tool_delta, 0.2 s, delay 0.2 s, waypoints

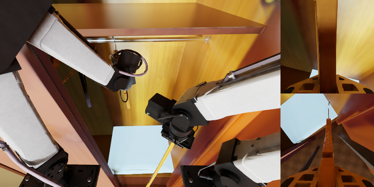R 132 433 223, 15 95 27, 84 2 -55, 12. L -89 337 483, -18 48 86, 97 -7 24, 12. Camera 437, 0 68 73, 100 0 0

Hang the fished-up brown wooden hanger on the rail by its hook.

R501500500500500500488 L486484507507498499488
